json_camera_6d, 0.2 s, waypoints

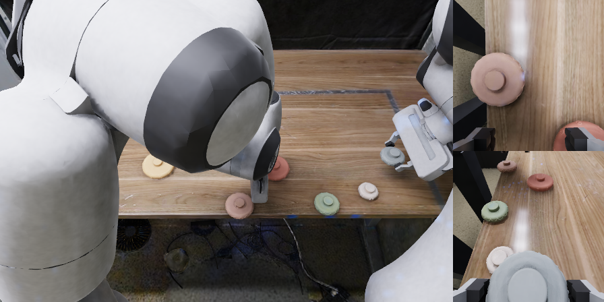R 442 11 851, -57 51 64, -2 -79 62, 62. L 77 67 839, 4 61 79, 0 -79 61, 58. Camera 781, 0 -62 -79
{"right": {"position": [0.442, 0.011, 0.851], "rotation": [-0.820, -0.340, -0.459, -0.018, -0.787, 0.616], "gripper": 0.062}, "left": {"position": [0.077, 0.067, 0.839], "rotation": [-0.999, 0.026, 0.028, -0.003, -0.790, 0.613], "gripper": 0.058}}

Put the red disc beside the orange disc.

{"right": {"position": [0.442, 0.011, 0.851], "rotation": [-0.820, -0.340, -0.460, -0.018, -0.788, 0.615], "gripper": 0.020}, "left": {"position": [0.105, 0.044, 0.868], "rotation": [-1.000, 0.012, -0.006, -0.013, -0.789, 0.615], "gripper": 0.058}}
